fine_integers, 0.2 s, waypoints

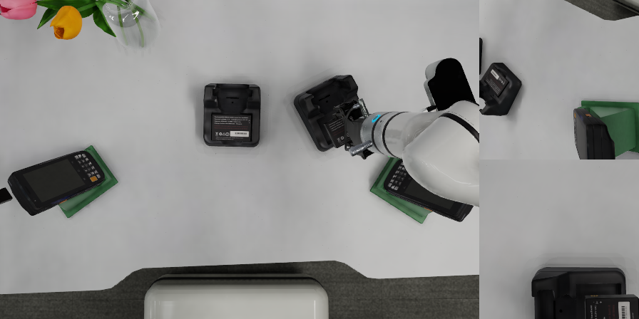R 422 -187 88, 20 10 -97, -88 -42 -23, 46. L 310 342 189, 33 -50 -80, -45 66 -60, 54. Camera 296 -4 878, 10 -1 -99, -3 -100 0
42219,-18734,8794,-24879,15665,-1749,4569,30958,34210,18895,-8309,26945,-8990,5356

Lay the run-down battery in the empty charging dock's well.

42346,-18590,8258,-24381,15469,-2164,0,30961,34226,18891,-8312,26952,-8978,5374
